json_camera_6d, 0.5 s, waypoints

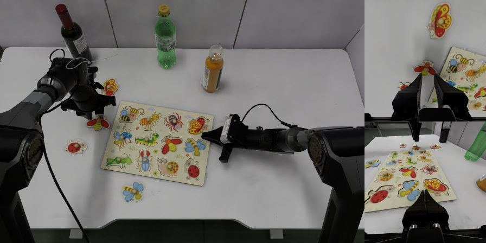R 72 44 901, -85 -3 52, 28 -86 42, 0. L -253 -19 889, 2 44 90, 99 -10 3, 27. Camera 847, 1 -43 -90
{"right": {"position": [0.072, 0.044, 0.901], "rotation": [-0.436, -0.505, -0.745, 0.281, -0.863, 0.420], "gripper": 0.000}, "left": {"position": [-0.253, -0.019, 0.889], "rotation": [-0.107, -0.891, 0.441, 0.994, -0.103, 0.032], "gripper": 0.027}}

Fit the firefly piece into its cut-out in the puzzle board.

{"right": {"position": [0.075, 0.050, 0.907], "rotation": [-0.457, -0.510, -0.729, 0.283, -0.860, 0.424], "gripper": 0.000}, "left": {"position": [-0.255, -0.004, 0.923], "rotation": [-0.035, -0.898, 0.438, 0.995, -0.071, -0.065], "gripper": 0.028}}
